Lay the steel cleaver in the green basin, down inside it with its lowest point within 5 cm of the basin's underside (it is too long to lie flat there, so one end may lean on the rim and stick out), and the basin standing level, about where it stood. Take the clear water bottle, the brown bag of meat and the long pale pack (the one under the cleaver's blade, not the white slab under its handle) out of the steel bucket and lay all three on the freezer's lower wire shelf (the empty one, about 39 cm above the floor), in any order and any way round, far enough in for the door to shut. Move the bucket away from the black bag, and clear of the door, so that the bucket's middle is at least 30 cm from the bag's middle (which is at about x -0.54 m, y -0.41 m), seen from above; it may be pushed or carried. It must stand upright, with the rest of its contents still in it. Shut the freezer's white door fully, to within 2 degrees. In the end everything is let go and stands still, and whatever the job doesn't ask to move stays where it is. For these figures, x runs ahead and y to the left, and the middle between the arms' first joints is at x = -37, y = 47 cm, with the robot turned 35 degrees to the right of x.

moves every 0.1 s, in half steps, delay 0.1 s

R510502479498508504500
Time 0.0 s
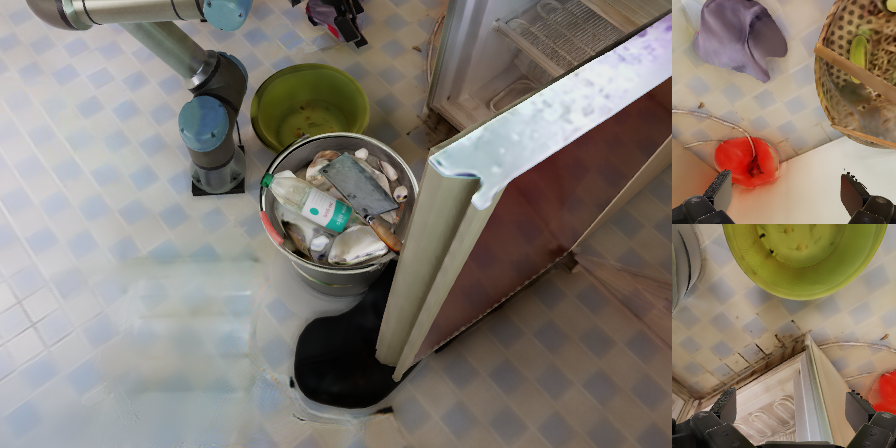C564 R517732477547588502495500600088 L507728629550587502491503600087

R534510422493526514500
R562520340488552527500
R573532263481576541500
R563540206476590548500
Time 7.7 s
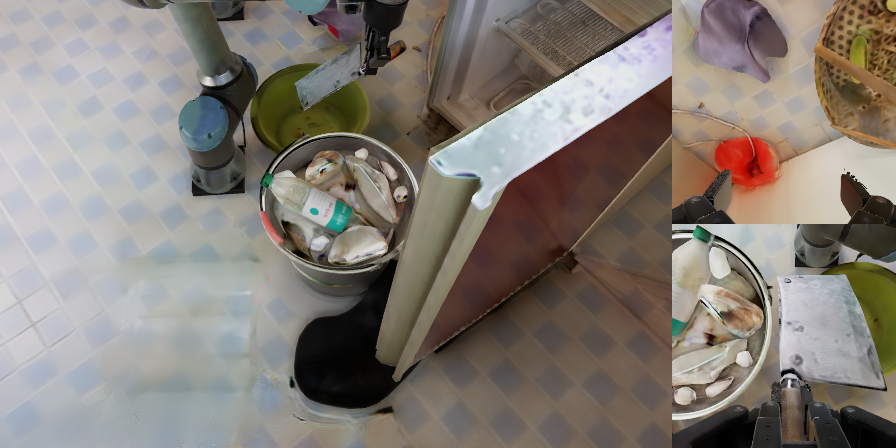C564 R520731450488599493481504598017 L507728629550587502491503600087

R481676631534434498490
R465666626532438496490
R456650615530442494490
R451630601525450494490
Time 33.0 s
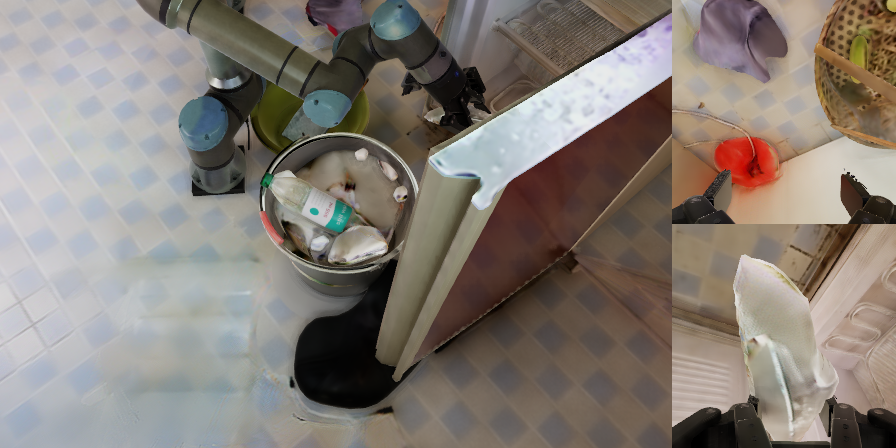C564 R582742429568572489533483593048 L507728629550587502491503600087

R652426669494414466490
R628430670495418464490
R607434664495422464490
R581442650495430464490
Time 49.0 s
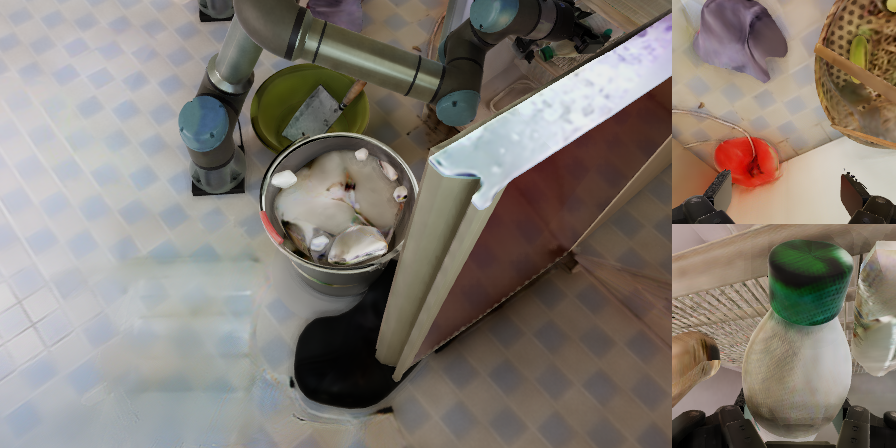C564 R639726474584545530466499594063 L507728629550587502491503600087

R500504502500500502516
R500502502500500500516
R500502502500500500511
hold
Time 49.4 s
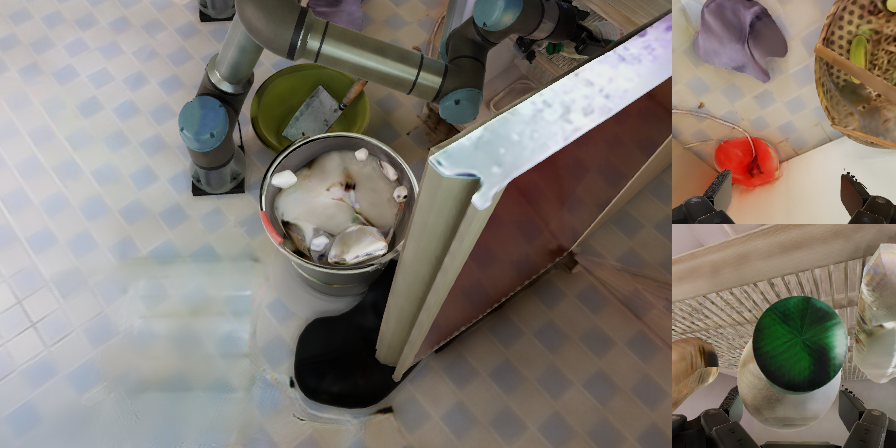C564 R639726474584545530467499594079 L507728629550587502491503600087

hold
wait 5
R478486492
R459472485
R428450473
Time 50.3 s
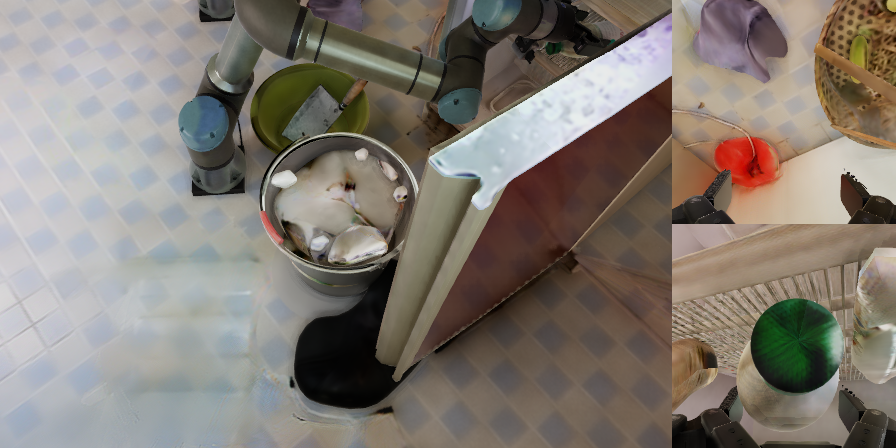C564 R638726474584546530467499594079 L507728629550587502491503600087

R416438468
R409432453
R416430446
R421432434500500500509
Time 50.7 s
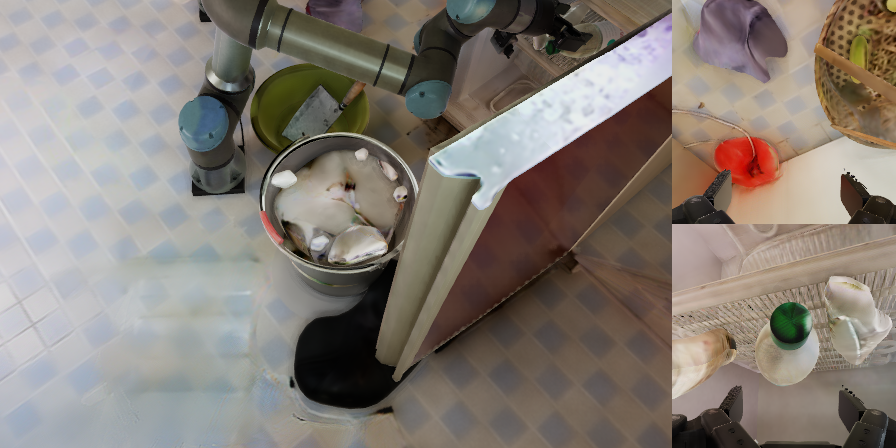C564 R622714466584546530467499594079 L507728629550587502491503600087

R425432432500500500509
R451456452500500498508
R479478478
hold
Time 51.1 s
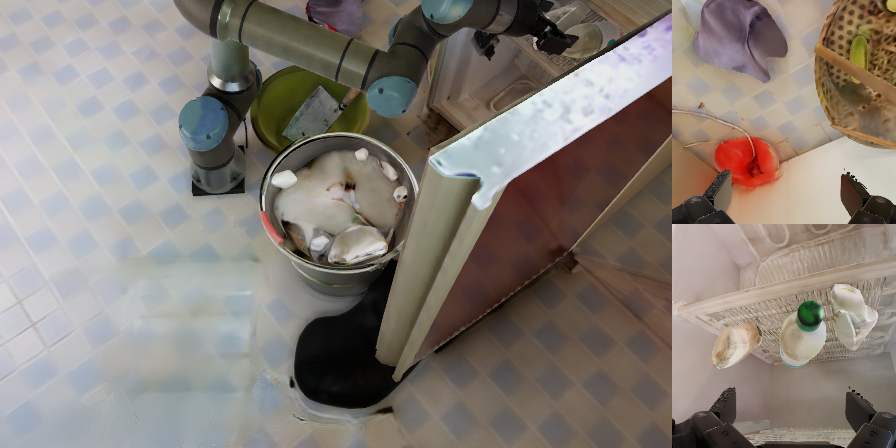C564 R612706457584545530466499594088 L507728629550587502491503600087

hold
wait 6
R500506496500502504500
R505528486499504510500
R510562469499510520500
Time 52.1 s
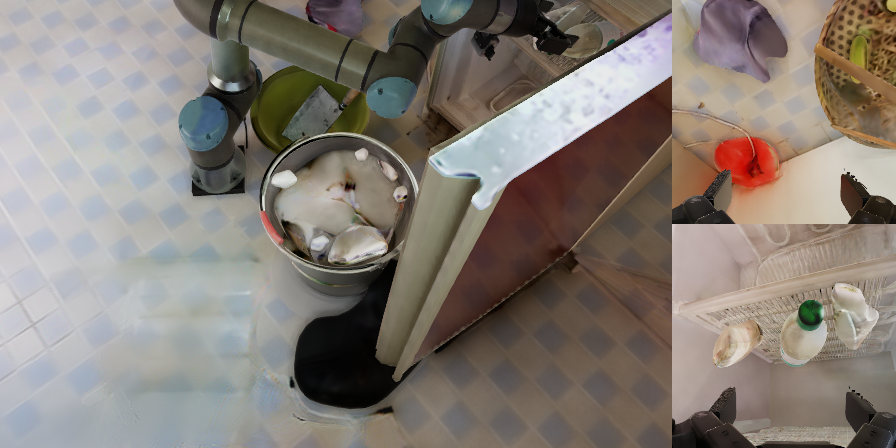C564 R612706457584546530467499594088 L507728629550587502491503600087

R511598455498514532500
R506628438495518542500
R497654432494518552500
R481676424492520560500
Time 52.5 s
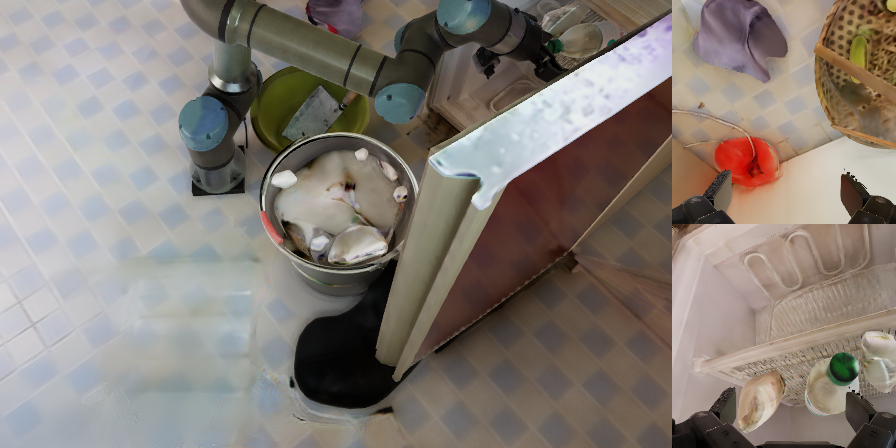C564 R614728446573566520478495597088 L507728629550587502491503600087

R460688421489520567500
R434694419487516573500
R407688423484512579500
R385676428484508583500
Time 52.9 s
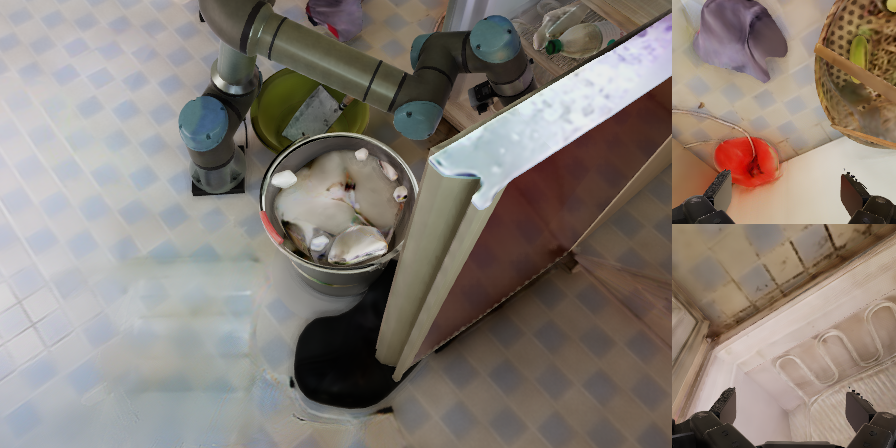C564 R606758434544589509490495599088 L507728629550587502491503600087

R367656430482504583500
R356634438482498583500
R350606439482492583500
R352576443484488581500
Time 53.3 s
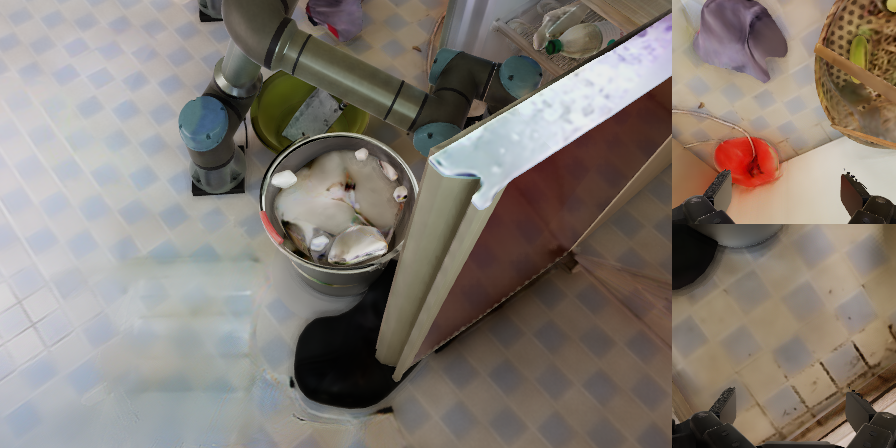C564 R578788420487599496492503600088 L507728629550587502491503600087

R361550448487484575500
R375530451489482567500
R395514456492482562500
R413502462494482554500
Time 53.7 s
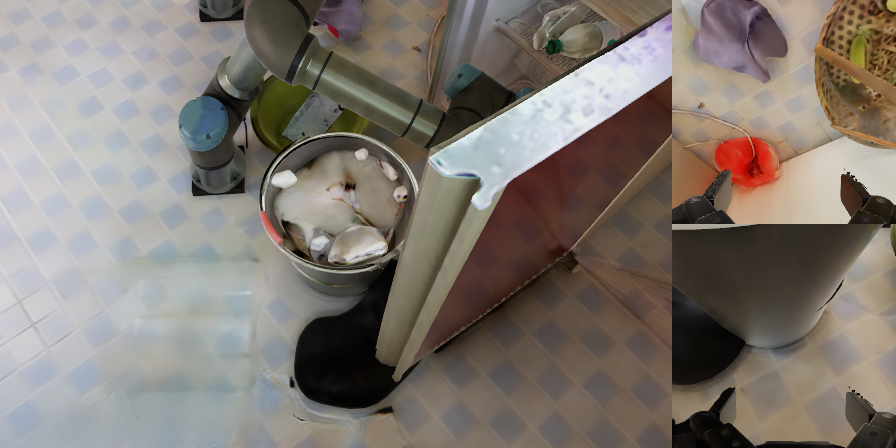C564 R555795411446583486480504598088 L507728629550587502491503600087

R434496467497484544500
R454494477500488532500
R473496486501492520500
R488498493499496508500
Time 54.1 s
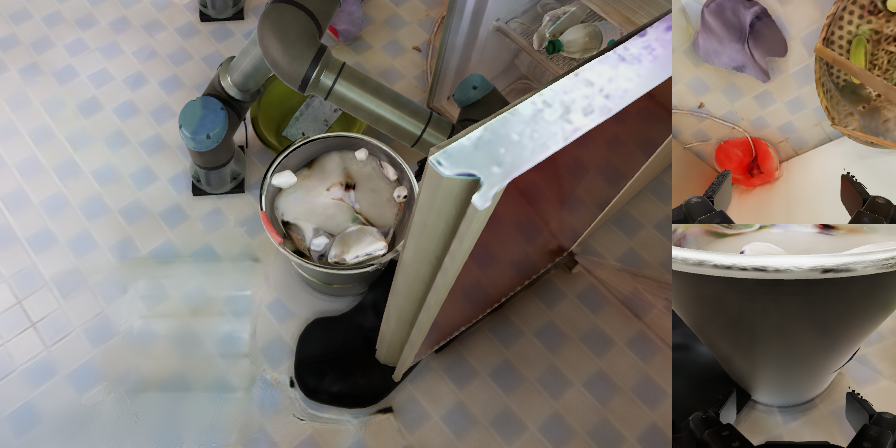C564 R546794406431570480473500596088 L507728629550587502491503600087

R496500498
hold
hold
hold
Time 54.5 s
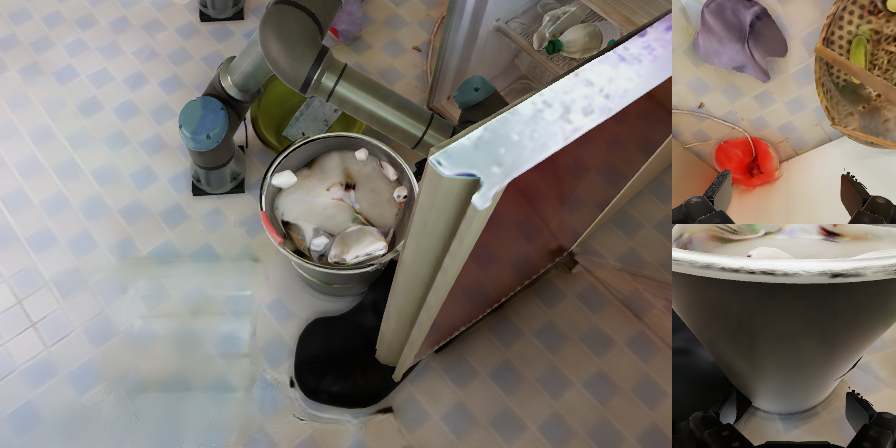C564 R545794405430569479471500596088 L507728629550587502491503600087

R488506497
R480514495
R478516492
R478514492
R476514492
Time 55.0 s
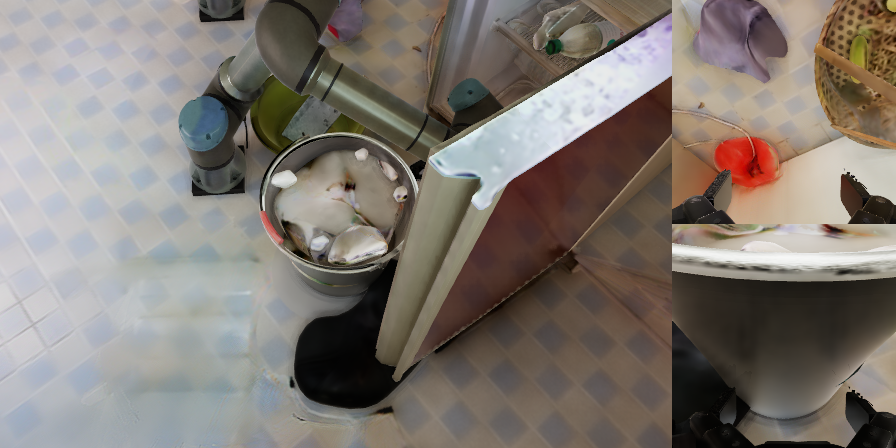C564 R542796405430568479471500596088 L507728629550587502491503600087

R478512492
R482506495
R484500495
R482498495
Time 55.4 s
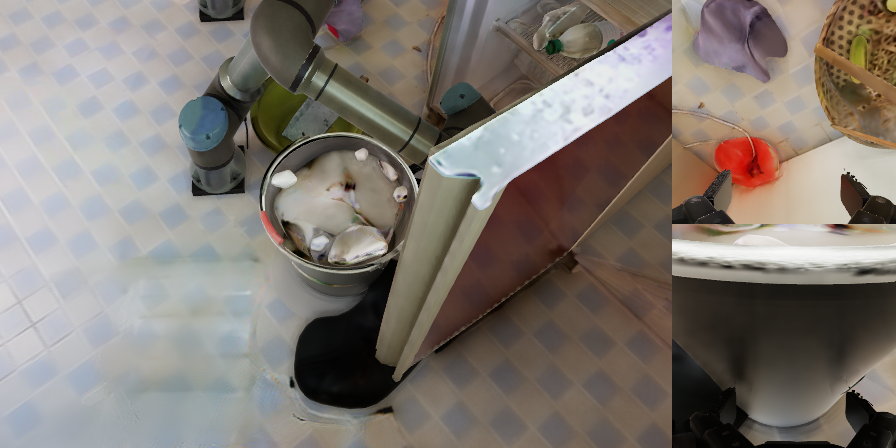C564 R538798404430568479471500596088 L507728629550587502491503600087

R482498493
R478500492
R471500490
R467498488
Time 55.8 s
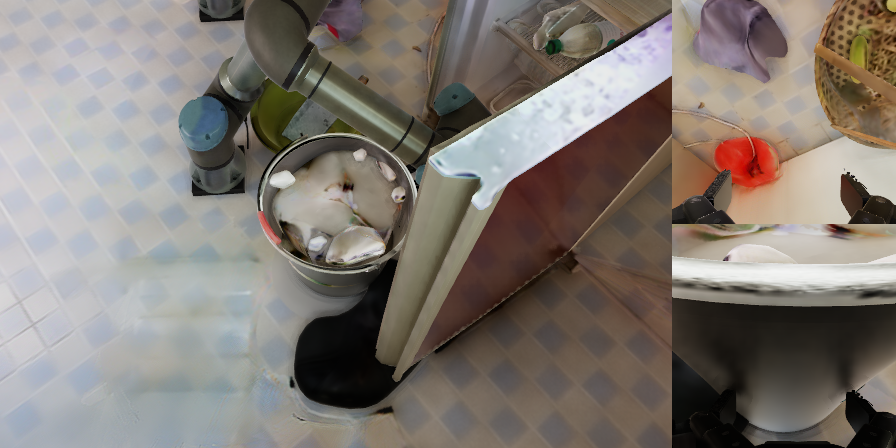C564 R535798403430569479471500596088 L507728629550587502491503600087

R465498487
R471498490
R471498490
R471498490
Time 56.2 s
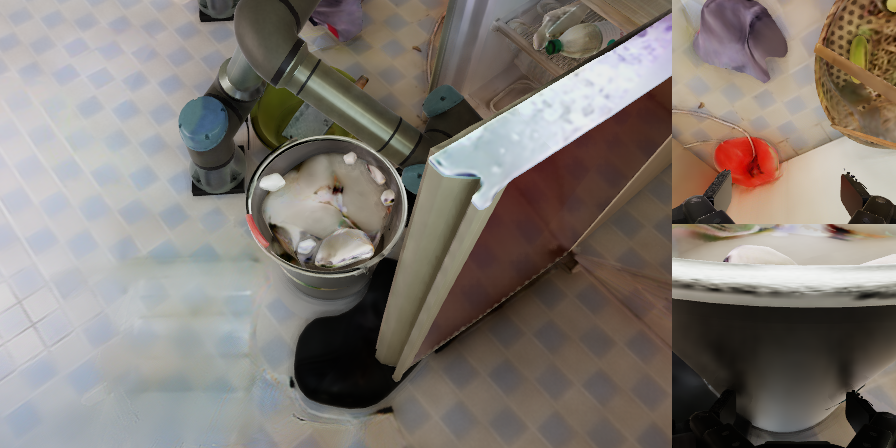C564 R530798401430569479471500596088 L507728629550587502491503600087

R465498489
R465500489
R465498489
R467498488
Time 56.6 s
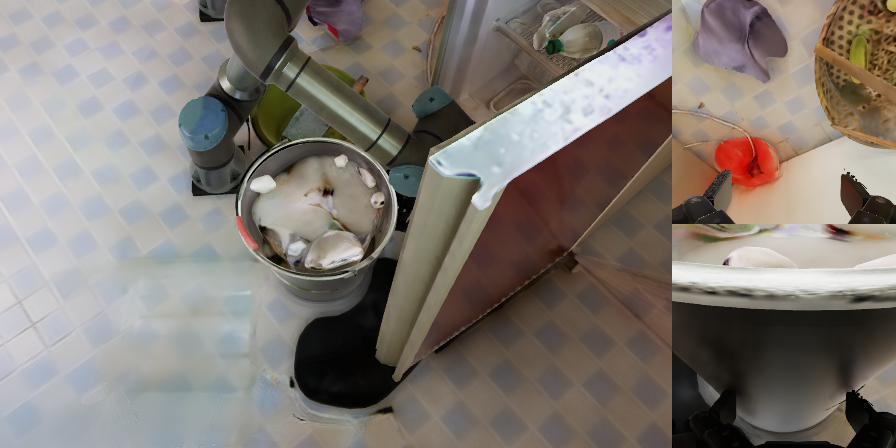C564 R524797399430569479471500596088 L507728629550587502491503600087

R467498488
R469500490
R469500490
R469498490
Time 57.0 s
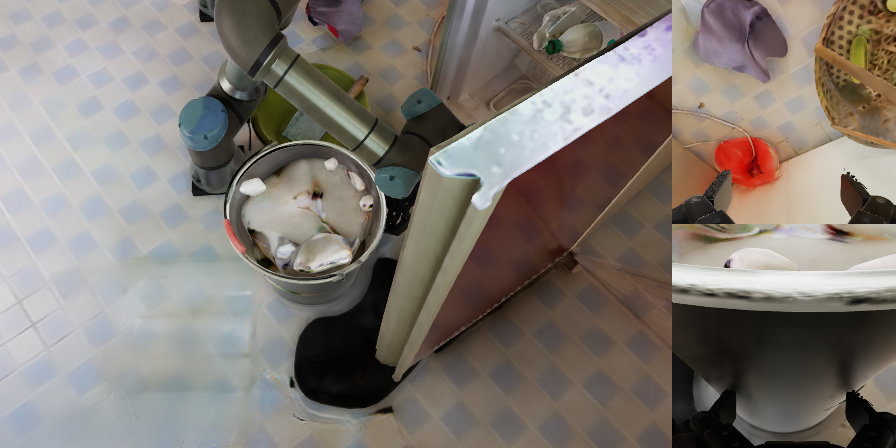C564 R519797398430569479471500596088 L507728629550587502491503600087

R467498488
R467498490
R467500490
R465498489
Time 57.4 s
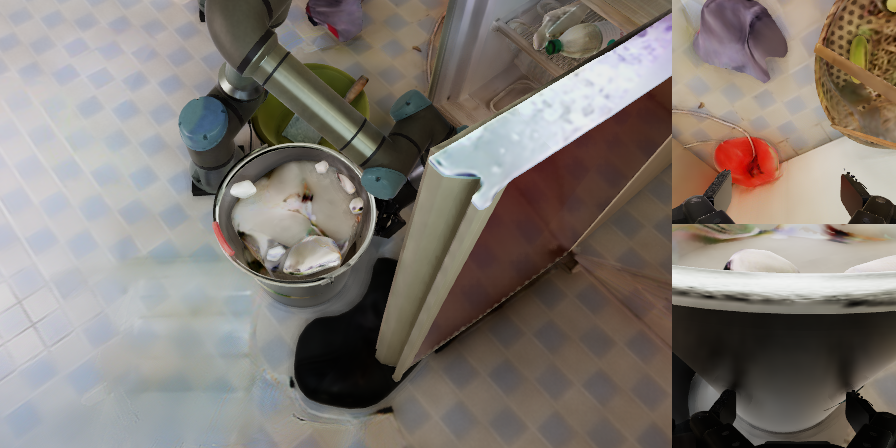C564 R513797396430569479471500596088 L507728629550587502491503600087

R465498487
R469498490
R471500490
R469500490
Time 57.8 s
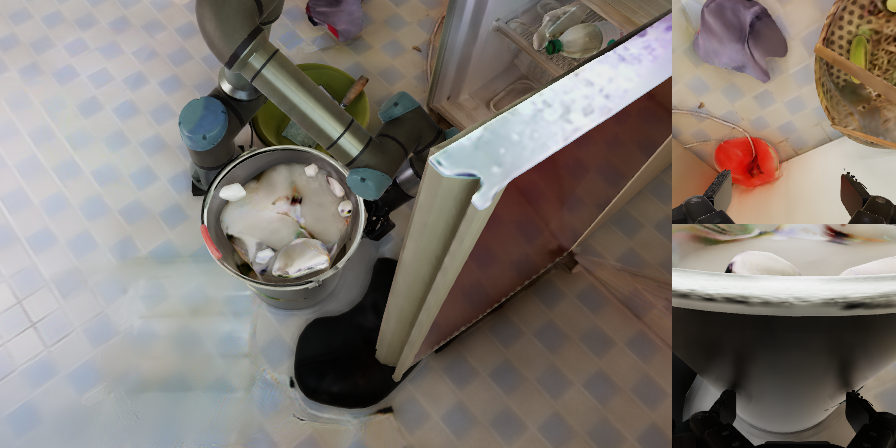C564 R507797394430569479471500596088 L507728629550587502491503600087

R467498490
R467498490
R467498490
R465500487
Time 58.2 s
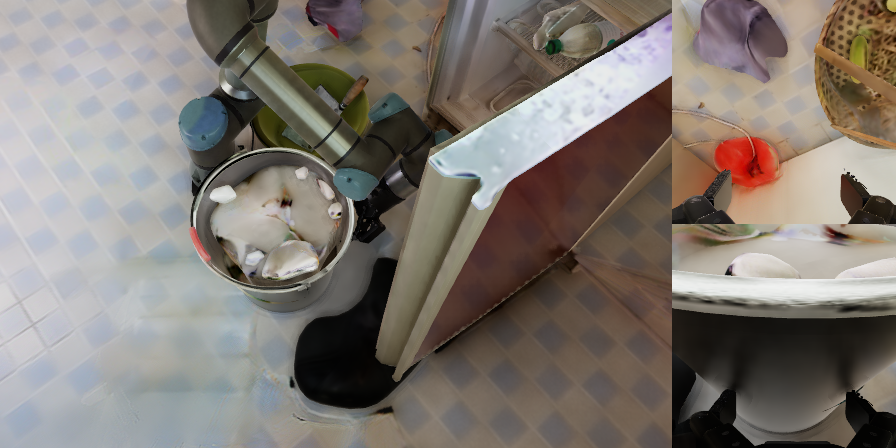C564 R502797393430569479471500596088 L507728629550587502491503600087

R465498487
R469498490
R471498492
R469500490
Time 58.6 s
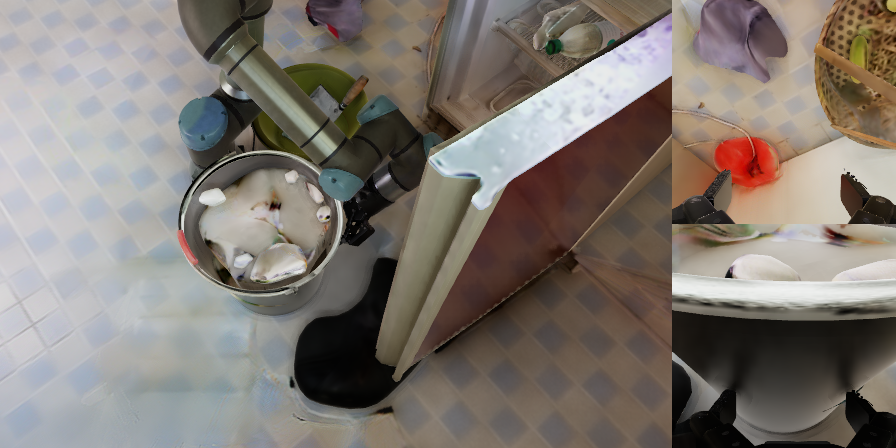C564 R497796391430569479471500596088 L507728629550587502491503600087

R467500490
R465498487
R467498490
R465498489
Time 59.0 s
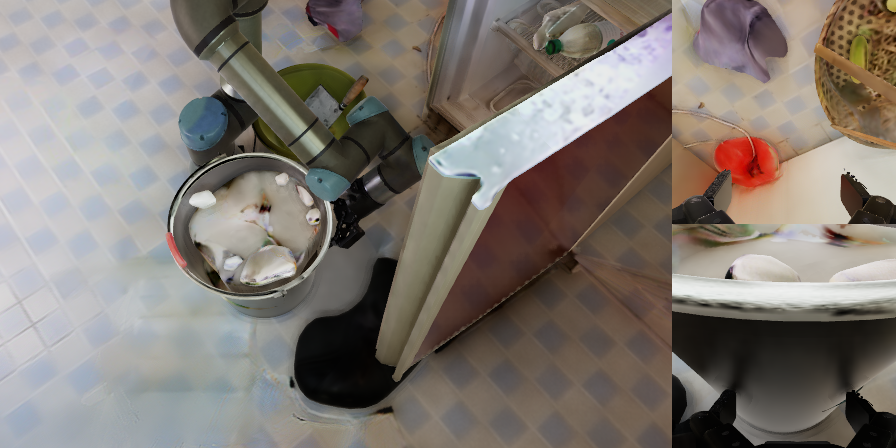C564 R491796389430569479471500596088 L507728629550587502491503600087

R467500490
R469500490
R471500490
R469498490
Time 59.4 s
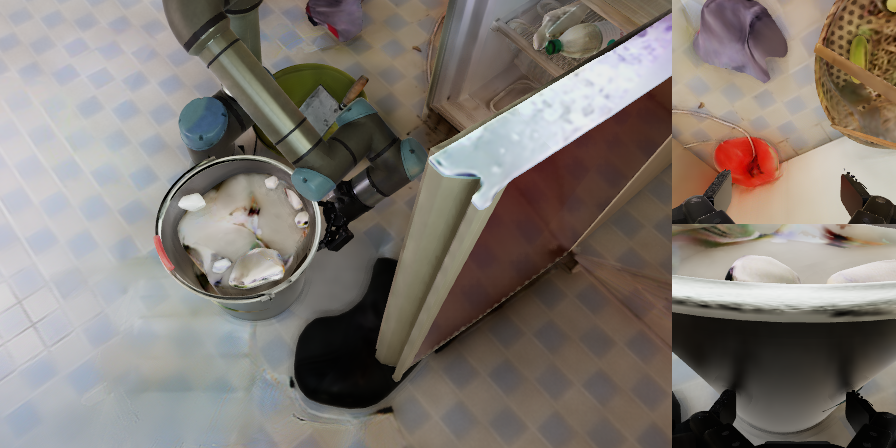C564 R485796387430569479471500596088 L507728629550587502491503600087

R467498490
R467498490
R467500490
R465500489
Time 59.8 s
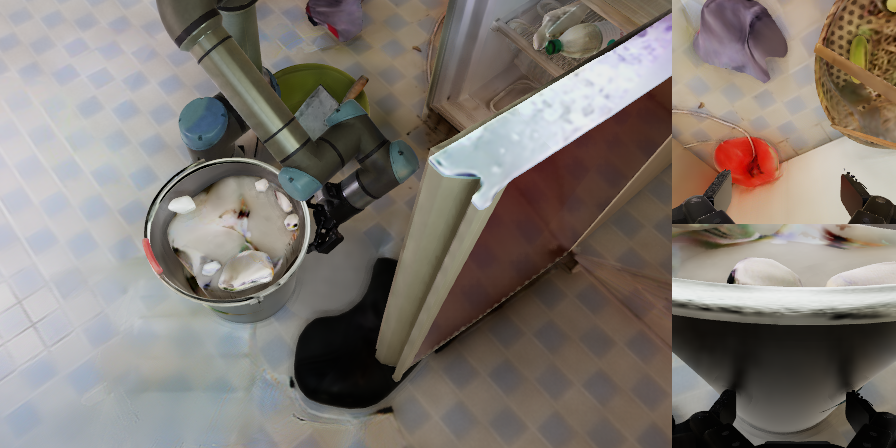C564 R479796386430569479471500596088 L507728629550587502491503600087

R465498489
R469498490
R492490497
R516484503
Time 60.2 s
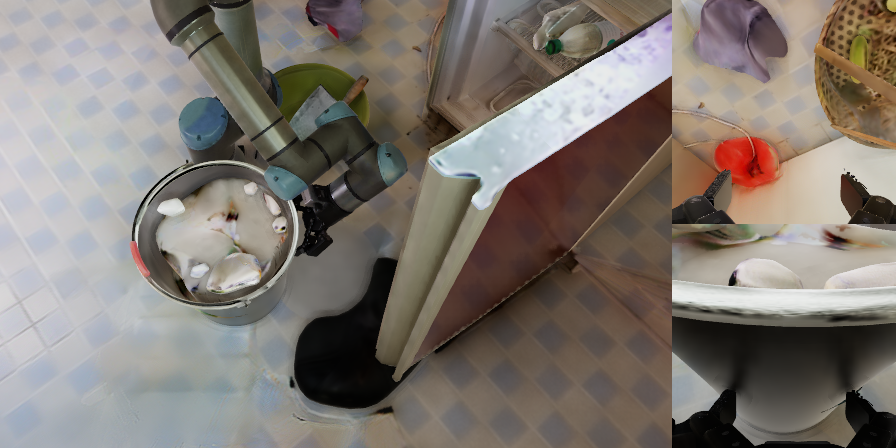C564 R475796384430569479471500596088 L507728629550587502491503600087

R539466511
R549456514
R560440506507502490500
R565432495511504481500
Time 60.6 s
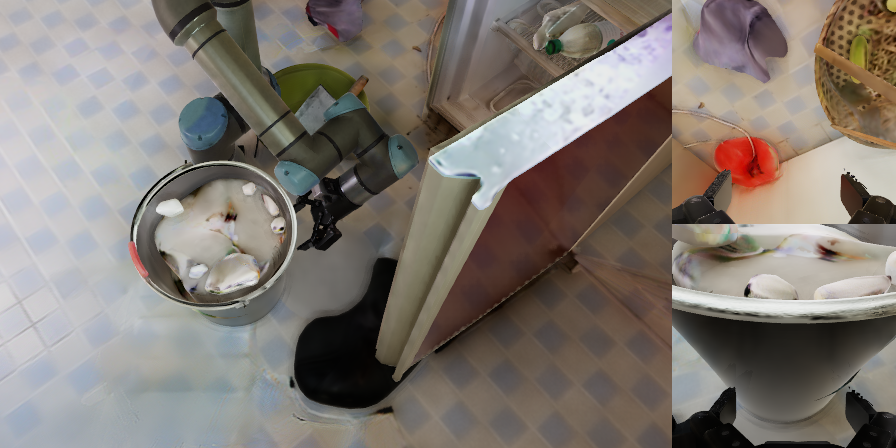C564 R481790386431569479471500596088 L507728629550587502491503600087

R552442478516506467500
R534456468519508463500
R521470461521508461500
R519472459521508461500
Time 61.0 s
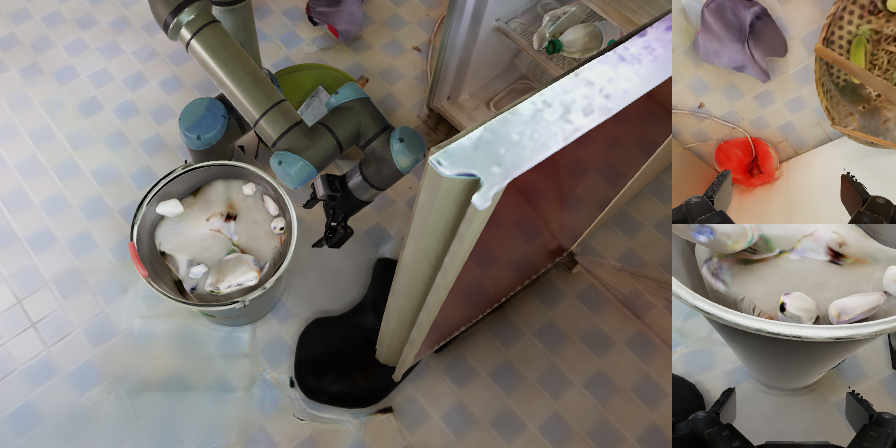C564 R489780383444582489475495597088 L507728629550587502491503600087

R517474459519508461500
R517474459519508461500
R519472459519508461500
R517472459519508461500
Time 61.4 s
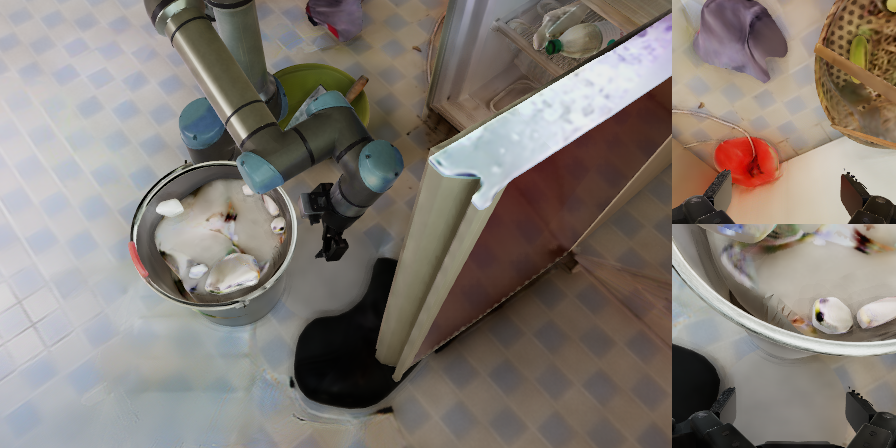C564 R493775375465594503477489597088 L507728629550587502491503600087

R517472459521508461500
R517472459521508461500
R519472457521508459460
R517472459519508461460
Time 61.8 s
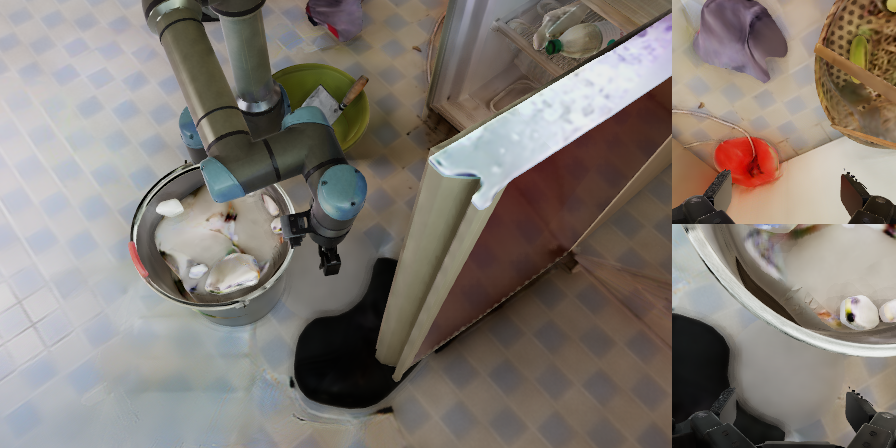C564 R496770368490598516479482596088 L507728629550587502491503600087

R517472459519508461460
R517472459521506461460
R517472457521508461460
R517472457521508461460
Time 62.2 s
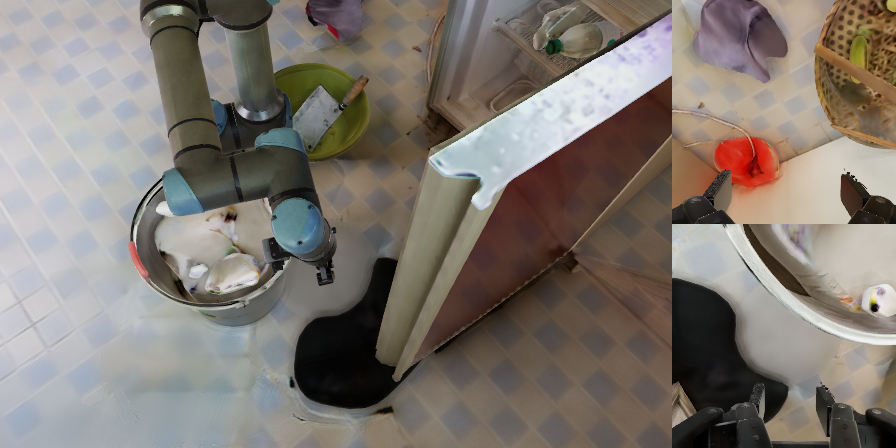C564 R499765361515595528478475594039 L507728629550587502491503600087

R510482473512506475470
R505494486505502488484
R500502500500500500495
hold
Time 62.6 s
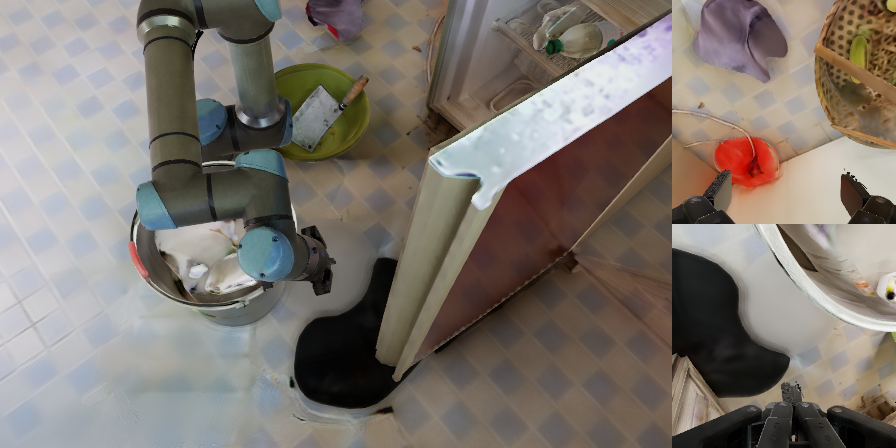C564 R501762357529590534477472593001 L507728629550587502491503600087

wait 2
R509506483500500496500
R537524436497502484500
R571546373492504467500
R597570321489506455500
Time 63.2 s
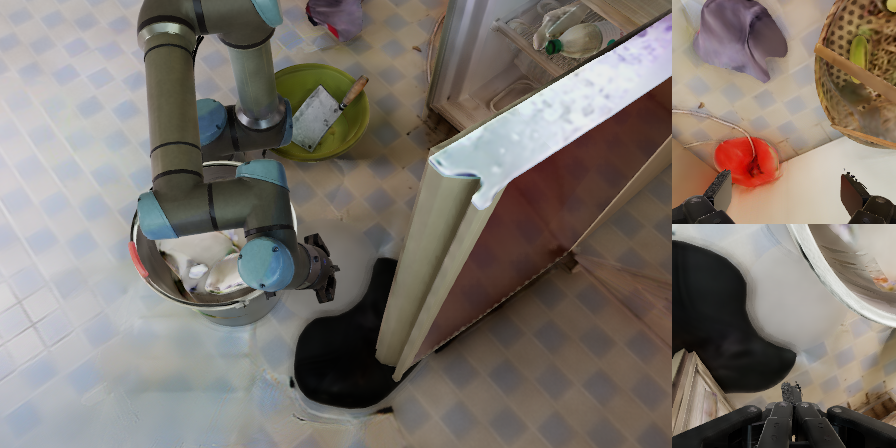C564 R505764350534588533476474594001 L507728629550587502491503600087

R603584293488506447500
R597594290486506445500
R580590311484506449500
R561578352485506459500
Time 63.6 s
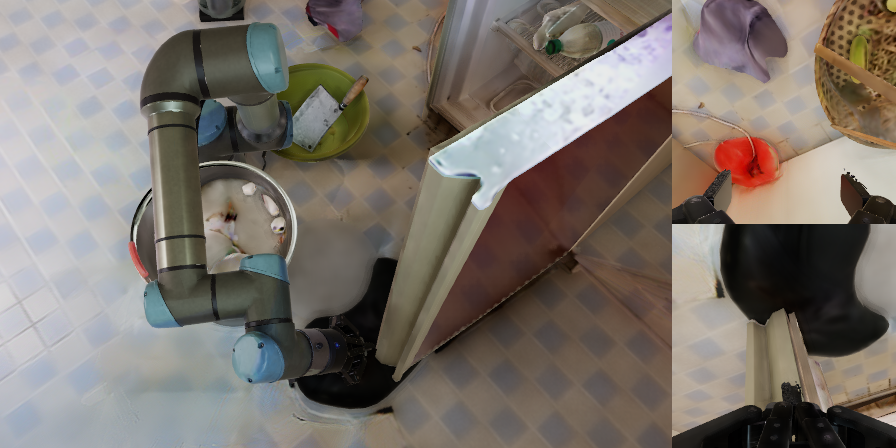C564 R522779315561575525474490596001 L507728629550587502491503600087

R535552406490504473500
R515524457495502488500
R503504488
R500498496
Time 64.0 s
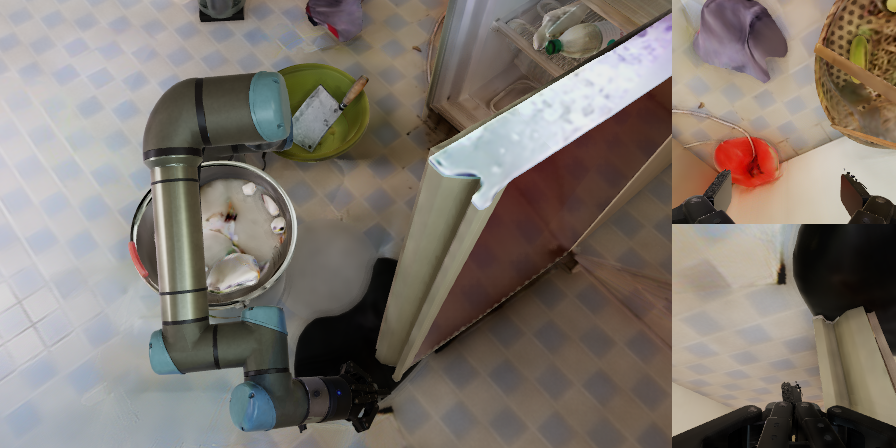C564 R528788300573566519475499597001 L507728629550587502491503600087

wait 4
R510500505
R521500510
R531502514
R533500514
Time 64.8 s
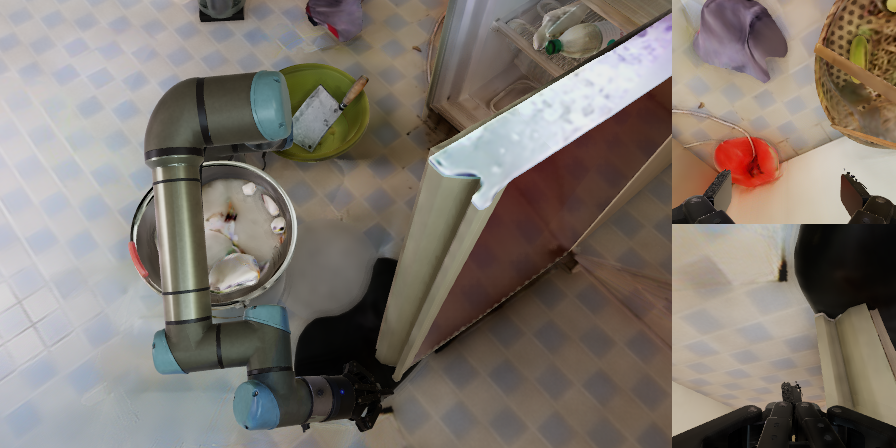C564 R531788300573566519475500597001 L507728629550587502491503600087

R531500514
R531500514
R531500516
R531500516
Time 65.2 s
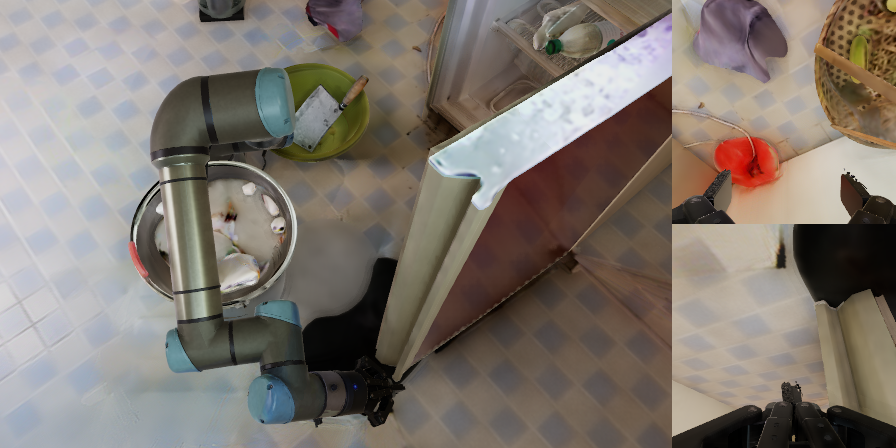C564 R537788303573566519475500597001 L507728629550587502491503600087

R531500516
R531498514
R529498514
R523498520
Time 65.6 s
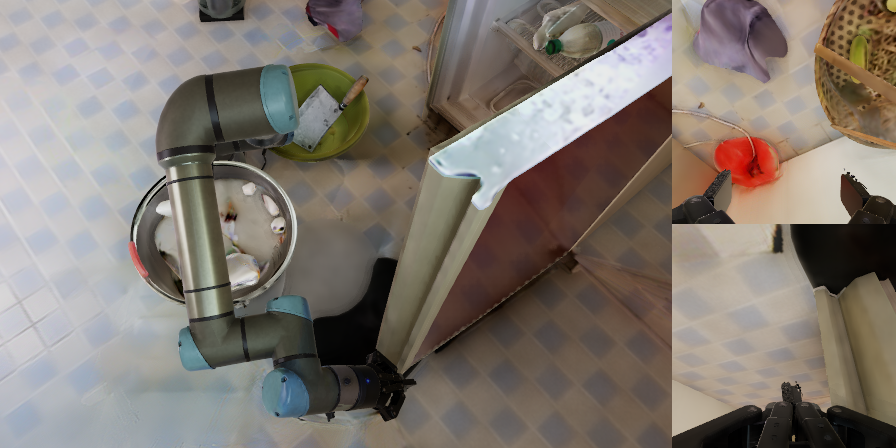C564 R541788305573566519475500597001 L507728629550587502491503600087

R518500525
R516498531
R510498523
R501498518
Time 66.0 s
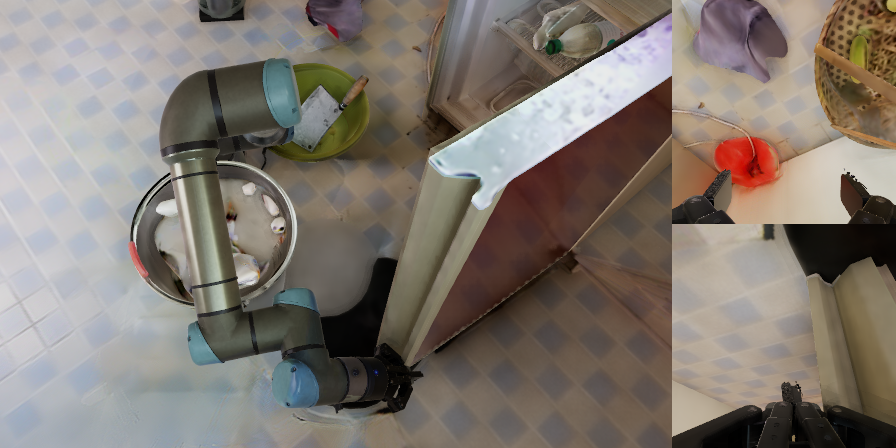C564 R545788309573566519475500597001 L507728629550587502491503600087

R493498518
R488498521500498500500
R488498523
R486498525
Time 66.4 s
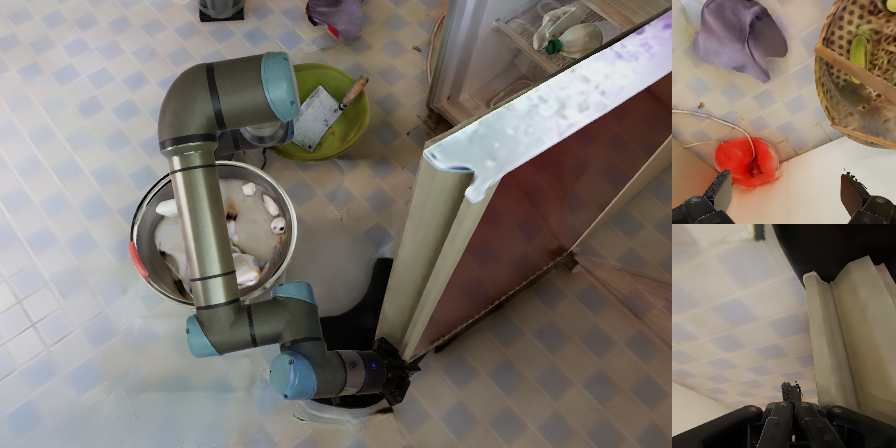C564 R543788312573566519475500597000 L507728629550587502491503600087

R484498529500498500500
R482498531500496500500
R482498531
R482498529500496500500
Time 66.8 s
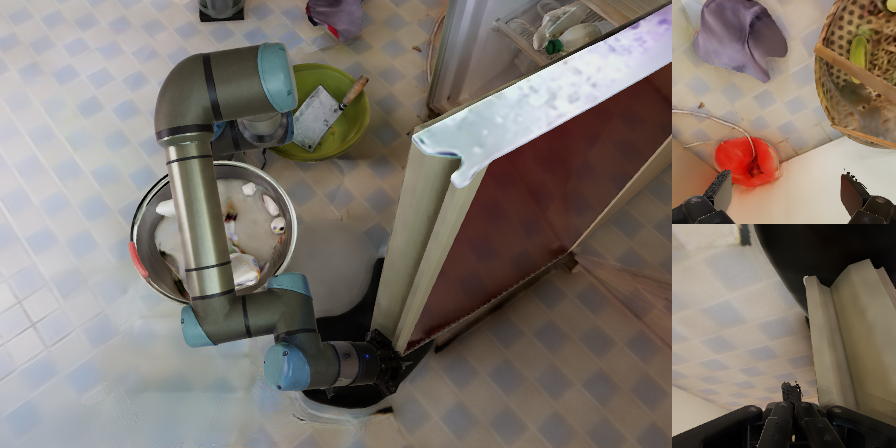C564 R540788317572566520473500596000 L507728629550587502491503600087

R482498525
R478488530500496502500
R473476536
R466462550500494502500
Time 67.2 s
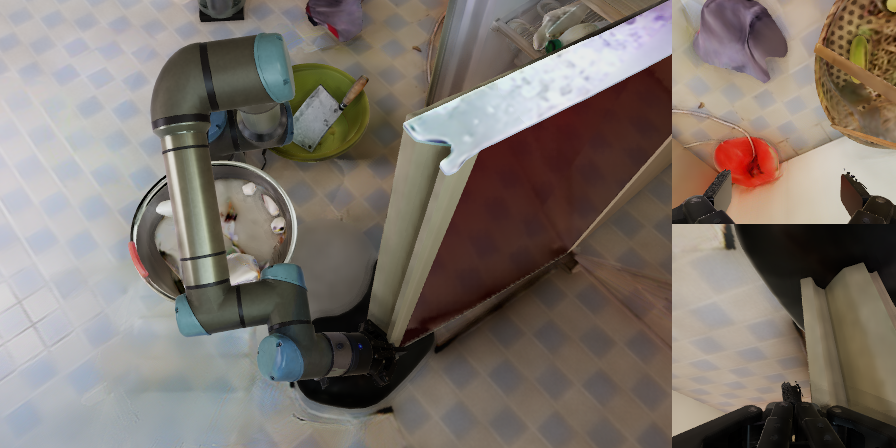C564 R536786322571567522471499596001 L507728629550587502491503600087

R464458558500494502500
R457452571500492502500
R454448579498492504500
R454440589498492504500
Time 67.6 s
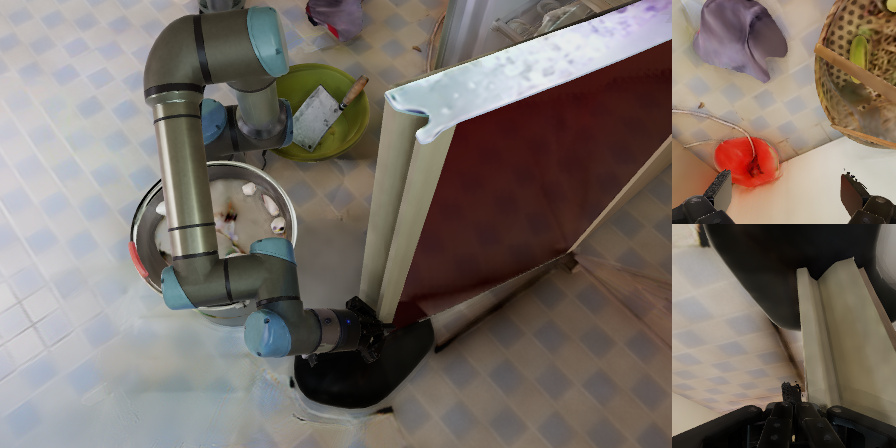C564 R530779332570568524468499595001 L507728629550587502491503600087

R455438595498492504500
R457434601500492502500
R456434605498490504500
R462432608498490504500
